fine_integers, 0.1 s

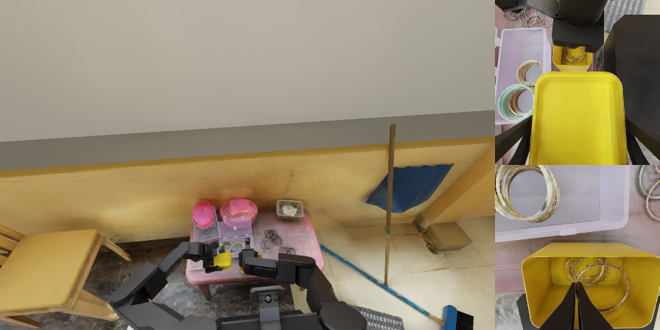R 388 40 69, 16 -1 -99, -3 -100 0, 3. L 373 186 168, 1 -58 -81, -100 -2 1, 89. Camera -49 53 1280, 70 -4 -71, -7 -100 -2
38785,4048,6873,31283,-428,2521,252,37309,18643,16776,18913,-18450,5985,8879

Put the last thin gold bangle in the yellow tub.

38203,3949,4847,31289,-538,2048,0,37308,18641,16773,18916,-18445,5977,4775
